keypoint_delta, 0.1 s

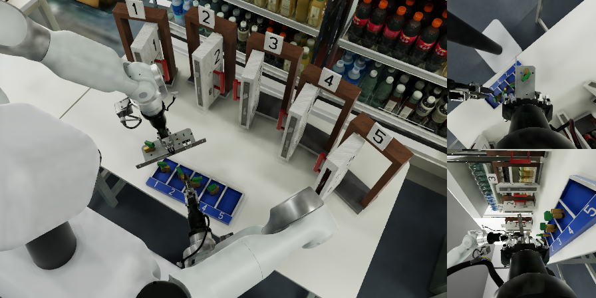R -115 1041 508, -25 0 97, 0 100 0, 32. L -174 1043 629, 15 99 -4, -34 9 94, 68. Camera 1179, 0 86 51, 100 0 0

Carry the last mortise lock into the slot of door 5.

R500500500500495500500504500 L530495492514496466472507539
